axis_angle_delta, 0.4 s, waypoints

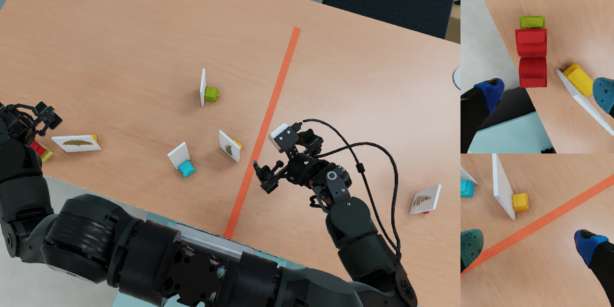R 292 -45 140, 35 61 -71, 85 -52 -4, 87. L 151 483 123, 9 23 -97, 92 -38 -1, 87. Camera 21 -35 1050, 25 8 -96, 31 -95 0

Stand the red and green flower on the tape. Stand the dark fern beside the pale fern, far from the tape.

right position: -1.0 7.2 -0.1; rotation: -0.05 0.06 1.00 7.4; gripper: 8.8
left position: -1.2 2.2 0.3; rotation: 0.30 -0.23 0.93 2.2; gripper: 8.8
